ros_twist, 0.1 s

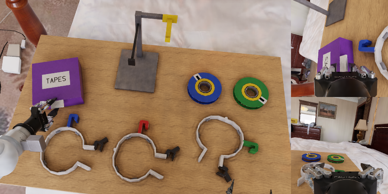R 339 -308 228, 98 -16 -9, -15 -98 12, 101. L 518 350 153, 83 -13 -55, -56 -21 -80, 35. Camera 151 -32 1072, 44 7 -90, 17 -99 0

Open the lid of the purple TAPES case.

right_twist: {linear: {x: 0.000, y: 0.000, z: 0.000}, angular: {x: 0.00, y: 0.00, z: 0.00}}
right_gripper: {position: 0.101}
left_twist: {linear: {x: 0.019, y: 0.003, z: 0.150}, angular: {x: -0.05, y: 0.14, z: -0.07}}
left_gripper: {position: 0.034}
